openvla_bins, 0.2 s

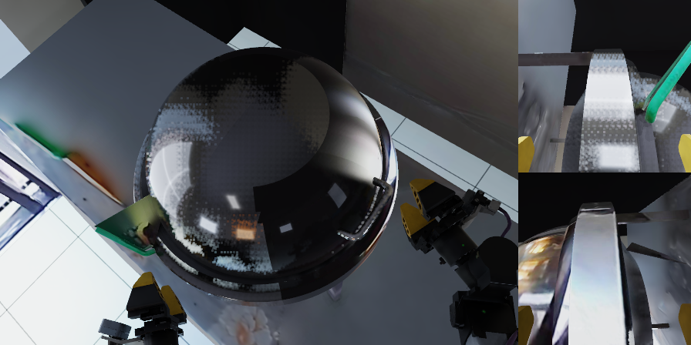R 277 45 801, -50 -73 47, 12 48 87, 92. L -183 203 790, -19 -86 47, -13 -45 -88, 93. Camera 995, -13 -43 -89

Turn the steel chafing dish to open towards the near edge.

128 128 127 128 128 128 255 128 128 129 128 128 128 254
